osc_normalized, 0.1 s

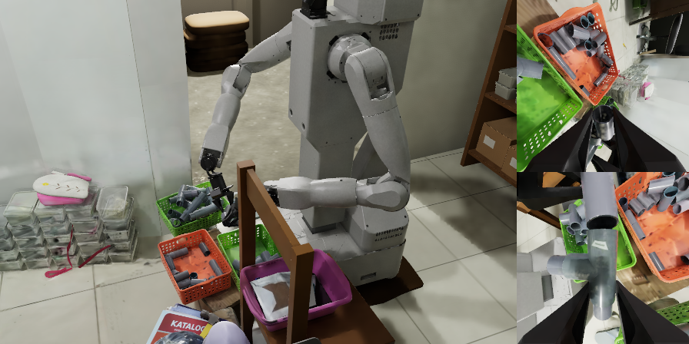R 420 -12 189, -18 56 -81, 90 -23 -36, 38. L 455 110 231, 72 -23 -65, 60 -25 76, 30. Base. Camera 791 1455 1411, -27 -78 -56, -95 32 0

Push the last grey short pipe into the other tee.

[0.000, 0.000, 0.000, 0.000, 0.000, 0.000, 1.00, 0.004, -0.006, -0.005, 0.026, -0.013, -0.014, 1.00, 0.000, 0.000, 0.000]
